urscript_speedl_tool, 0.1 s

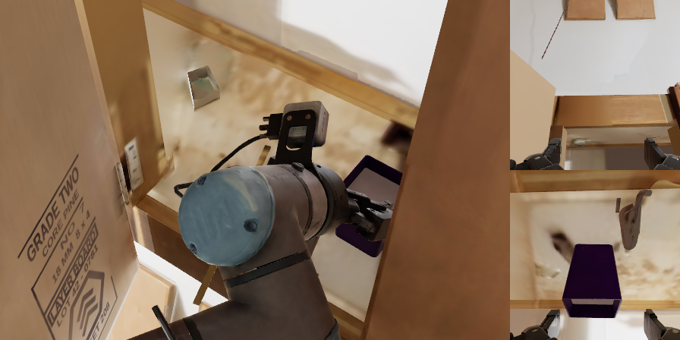R 114 637 497, 46 66 60, -80 1 60, 88. L -431 663 428, 46 52 72, -83 -3 56, 88. Camera 764, 0 77 64, 100 0 0

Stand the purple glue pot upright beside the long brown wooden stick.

speedl(in_tool([0.002, 0.002, -0.003, 0.00, 0.00, 0.00]), a=5) # right
rq_move(0) # right
speedl(in_tool([0.000, 0.000, 0.000, 0.00, 0.00, 0.00]), a=5) # left
rq_move(0) # left
